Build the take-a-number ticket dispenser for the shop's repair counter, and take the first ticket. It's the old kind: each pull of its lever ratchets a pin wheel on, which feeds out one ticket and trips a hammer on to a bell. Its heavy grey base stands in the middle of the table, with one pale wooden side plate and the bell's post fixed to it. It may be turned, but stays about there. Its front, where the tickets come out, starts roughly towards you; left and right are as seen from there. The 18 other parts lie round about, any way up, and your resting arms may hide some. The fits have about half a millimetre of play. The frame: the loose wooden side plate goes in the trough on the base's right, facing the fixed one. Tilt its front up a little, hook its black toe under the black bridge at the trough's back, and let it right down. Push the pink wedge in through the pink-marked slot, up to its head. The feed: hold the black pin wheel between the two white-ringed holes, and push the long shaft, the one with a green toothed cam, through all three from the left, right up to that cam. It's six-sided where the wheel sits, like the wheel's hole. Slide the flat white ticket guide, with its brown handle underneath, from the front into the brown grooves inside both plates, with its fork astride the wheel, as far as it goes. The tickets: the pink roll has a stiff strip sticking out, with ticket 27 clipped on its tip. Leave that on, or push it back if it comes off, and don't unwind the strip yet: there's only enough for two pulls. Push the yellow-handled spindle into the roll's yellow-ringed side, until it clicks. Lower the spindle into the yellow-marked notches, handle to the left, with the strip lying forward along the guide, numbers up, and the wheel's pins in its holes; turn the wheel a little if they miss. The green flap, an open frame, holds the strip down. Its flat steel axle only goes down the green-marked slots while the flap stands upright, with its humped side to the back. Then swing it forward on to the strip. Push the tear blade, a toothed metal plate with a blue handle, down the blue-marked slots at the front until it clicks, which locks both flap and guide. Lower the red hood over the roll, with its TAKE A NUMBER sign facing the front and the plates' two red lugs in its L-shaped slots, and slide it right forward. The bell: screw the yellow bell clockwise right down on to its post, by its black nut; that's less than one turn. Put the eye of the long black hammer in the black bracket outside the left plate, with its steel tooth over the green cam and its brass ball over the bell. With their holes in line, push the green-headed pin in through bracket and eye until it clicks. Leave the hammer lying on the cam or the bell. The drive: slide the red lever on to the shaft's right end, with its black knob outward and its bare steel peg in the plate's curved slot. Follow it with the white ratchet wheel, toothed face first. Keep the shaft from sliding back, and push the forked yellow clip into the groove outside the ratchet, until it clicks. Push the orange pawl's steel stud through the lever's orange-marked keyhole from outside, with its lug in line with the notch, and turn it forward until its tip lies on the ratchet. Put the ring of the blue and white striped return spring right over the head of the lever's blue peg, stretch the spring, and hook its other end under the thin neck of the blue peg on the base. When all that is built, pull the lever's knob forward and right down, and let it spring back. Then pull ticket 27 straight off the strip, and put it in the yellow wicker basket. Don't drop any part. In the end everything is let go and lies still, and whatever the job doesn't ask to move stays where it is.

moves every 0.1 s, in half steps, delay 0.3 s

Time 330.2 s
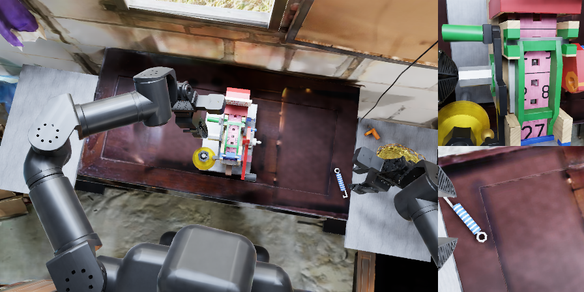C579 R611821282474596500542511590046e625719208 L490811317530591470479476405000e409720292

R613520452479510455500
R603520454479510459500e495528517
R597520456482510463500e495532517
R582518461485510468500
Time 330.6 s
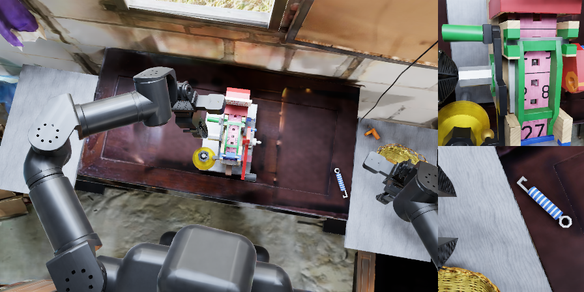C579 R635824273505599487553508584046e625720208 L490811317530591470479476405000e409720292

R571514469486508472500
R556512474487506478500
R546510476490504482500
R532508485494502489500
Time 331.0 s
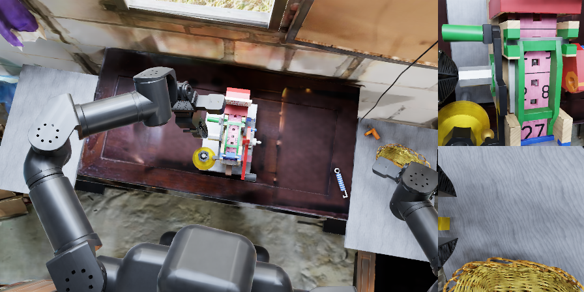C579 R656827264531591474561502579046e624724213 L490811317530591470479476405000e409720292

R518506490496502493500
R509504496
hold
hold
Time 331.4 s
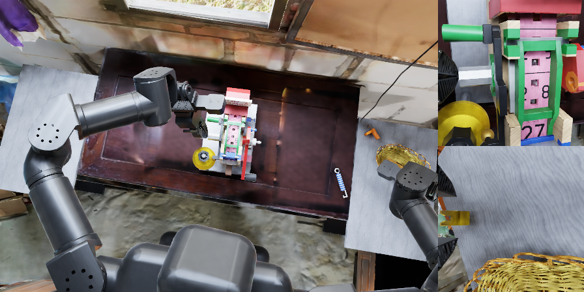C579 R663828261538587469563501578046e623727215 L490811317530591470479476405000e409720292

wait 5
R505512497
R511522492
R513530485
R516532487500504500500
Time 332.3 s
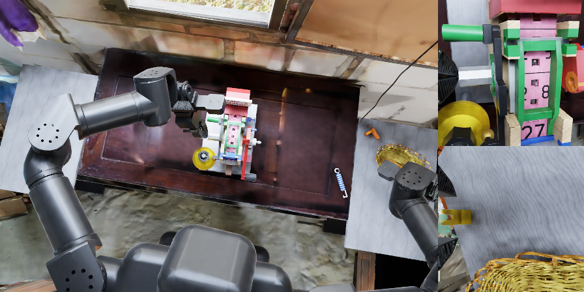C579 R664829261539587468563500578046e623727216 L490811317530591470479476405000e409720292

R514532489
R514528491
R511522492
R509516492
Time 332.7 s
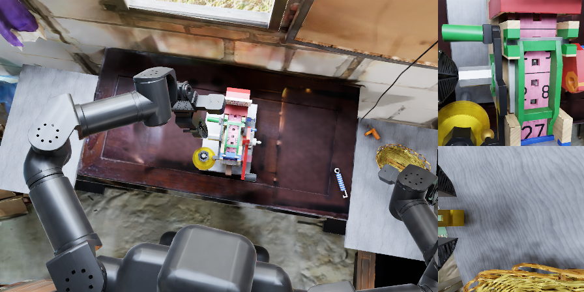C579 R666835258539586468564500577046e622730217 L490811317530591470479476405000e409720292

R505510497
R504506497
hold
hold
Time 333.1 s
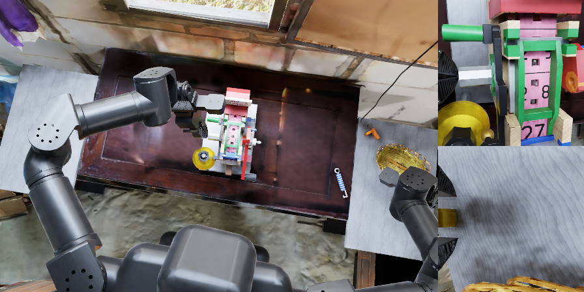C579 R669840256539586467564500577046e621732218 L490811317530591470479476405000e409720292

hold
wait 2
R500500502500500500460
R500500502500500500460
R500500500500500500463
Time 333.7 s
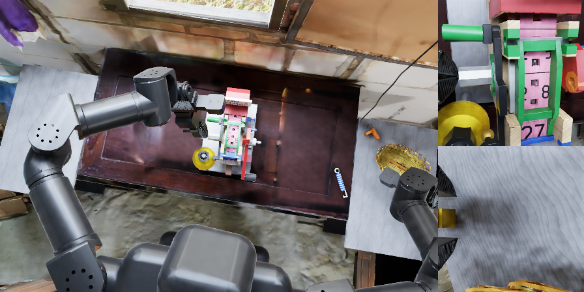C579 R669840256538586468564500577046e621732218 L490811317530591470479476405000e409720292

R498502498500500500480
R498500498500500500480
R498500498500500502480
hold
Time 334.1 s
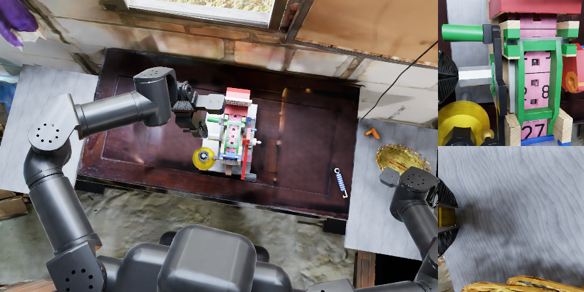C579 R669840256539586468564500577022e621732219 L490811317530591470479476405000e409720292

hold
hold
hold
R500490498
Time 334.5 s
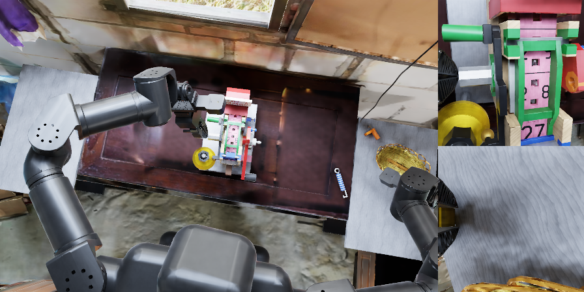C579 R669840256538587468564500577022e621732218 L490811317530591470479476405000e409720292

R500480500
R499468504513504505490
R495462505525510513490
R493456507539516521490
R486460513548518525490
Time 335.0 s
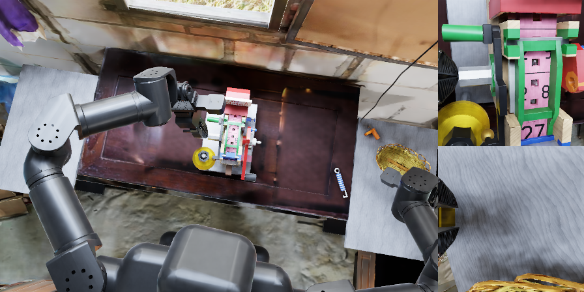C579 R668838256536588469565500576022e622730216 L490811317530591470479476405000e409720292

R488464511550520526490
R487472509549518529490
R489480506548518527490
R494486501548522527490
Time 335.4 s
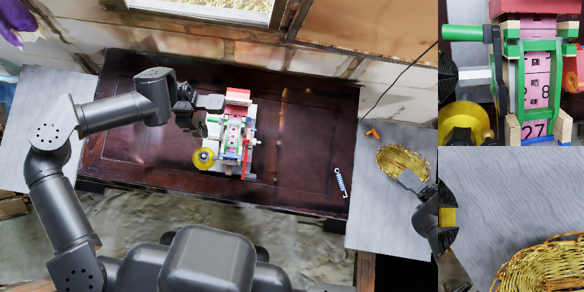C579 R664830258516599497575490565022e625719200 L490811317530591470479476405000e409720292

R493496495546522527490
R494502493546520527490
R492512491546520527490
R493520487544520528490
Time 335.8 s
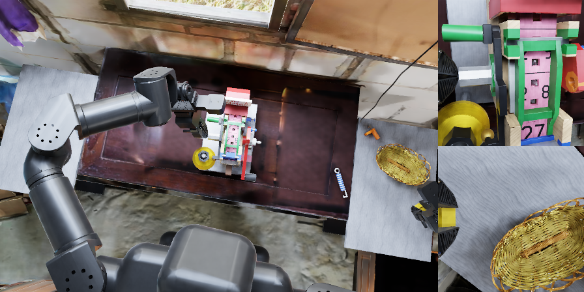C579 R661827262498596529585486551022e624714190 L490811317530591470479476405000e409720292

R491528487540518526490
R493534485535516523490
R491538484528512519490
R488542480524508516490
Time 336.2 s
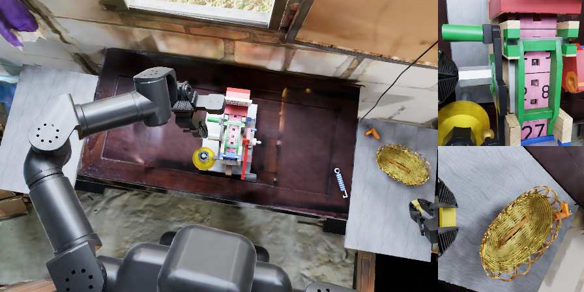C579 R658827265486573567595491531022e624720191 L490811317530591470479476405000e409720292

R489538484519506512490
R487540484512504510490
R492526491509504506490
R493518495507502505490
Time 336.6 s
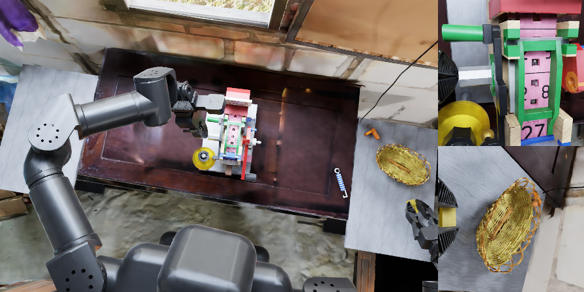C579 R657831265484556581598497521022e622734199 L490811317530591470479476405000e409720292

R498508498
R498504498e498502490
Re502496489
R506498499
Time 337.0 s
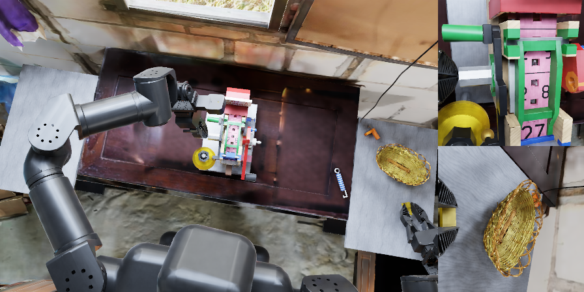C579 R656835264484550585598500519022e618745200 L490811317530591470479476405000e409720292

hold
hold
hold
R500506498
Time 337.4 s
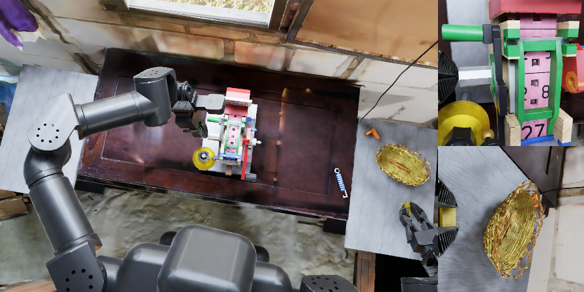C579 R655835264484549586598500519022e618745199 L490811317530591470479476405000e409720292

R500510498
R498514500
R498512500
R498508500
R498510498
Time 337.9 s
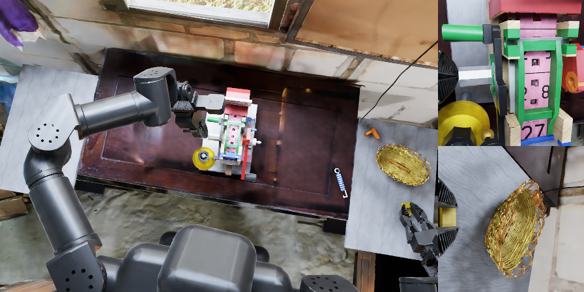C579 R656836263484549585598500519022e617746199 L490811317530591470479476405000e409720292

R498512498502500502490
R498510498
R498506500
hold
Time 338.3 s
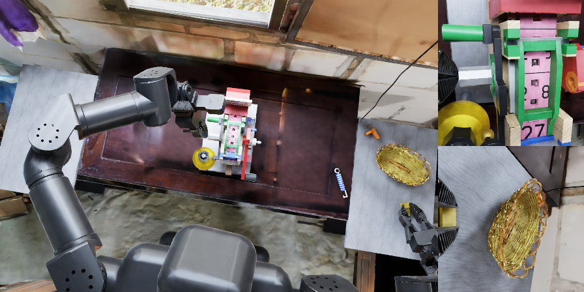C579 R656838263484549586598500519022e616749200 L490811317530591470479476405000e409720292

hold
hold
R498500500500500500522
R498500500500500500522
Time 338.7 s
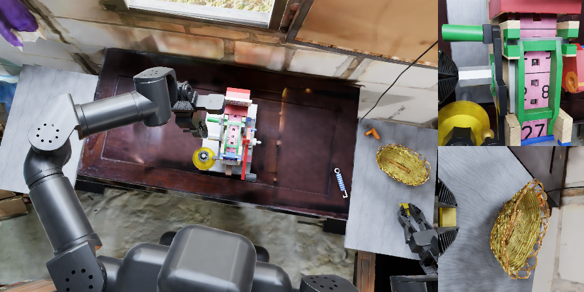C579 R656839263483549586598500519022e615751200 L490811317530591470479476405000e409720292

R500500500500500500520
R502500500500500500509
hold
hold
hold
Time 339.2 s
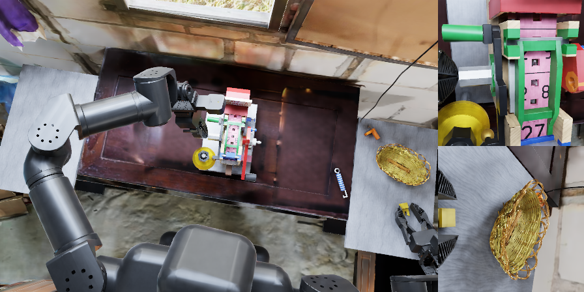C579 R656839263484549586598500519041e615751200 L490811317530591470479476405000e409720292

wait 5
R500490500
R500478500
R502464502491500496500
R499460504483500495500
R504452509471502496500
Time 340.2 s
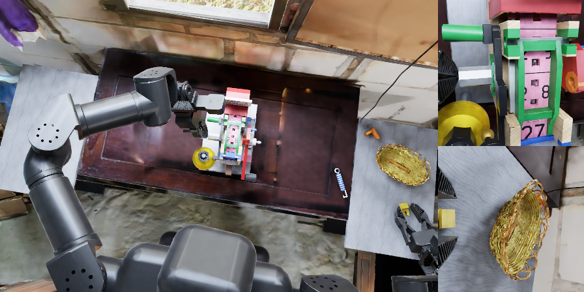C579 R655838263483549586598501519043e616748199 L490811317530591470479476405000e409720292

R498466509475502497500
R504454520474502495500
R494472511477500497500
R506454527476502493500
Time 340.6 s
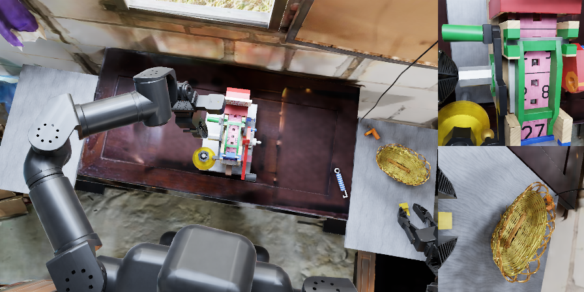C579 R656831263486565575598500519043e623727195 L490811317530591470479476405000e409720292

R497478513476500495500
R499460527470500492500
R497472513451498490500
R498460529446498487500
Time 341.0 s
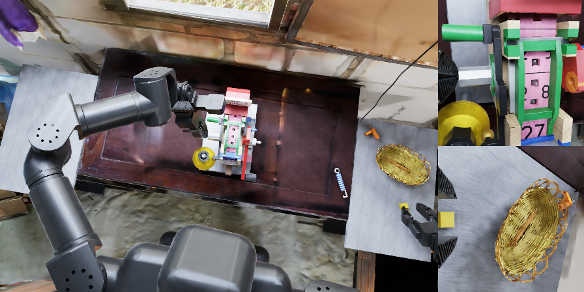C579 R655828263488579561598501519043e624715188 L490811317530591470479476405000e409720292

R496468531444498487500
R492476530443498489500
R494486530445498489500
R497494527447500488500
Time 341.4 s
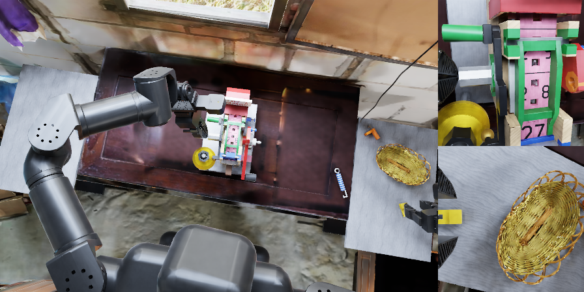C579 R656825263494596529598500518043e624713191 L490811317530591470479476405000e409720292

R498504521449500488500
R497510517453500489500
R500516508457502490500e459550608
R505516503463502491500e453546597
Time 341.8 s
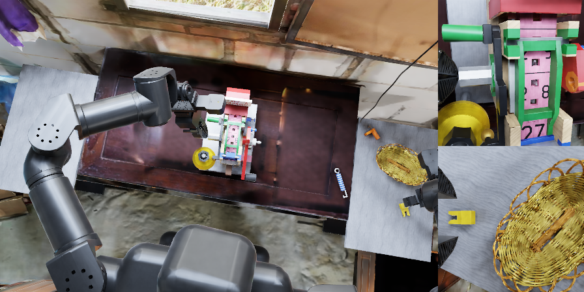C579 R655823266502599488598500519043e623723213 L490811317530591470479476405000e409720292

R502522498470500494500
R508516498476500493500
R508510500485500495500
R508506498491500496500
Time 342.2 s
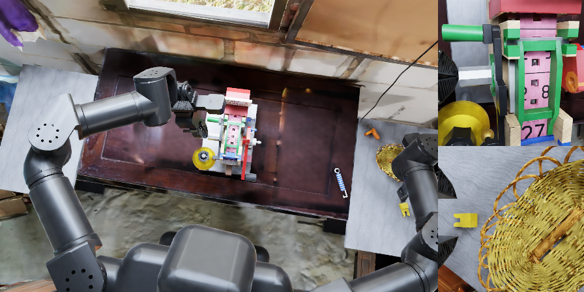C579 R654826268507591460598501519043e615732234 L490811317530591470479476405000e409720292

R507502496
hold
hold
hold
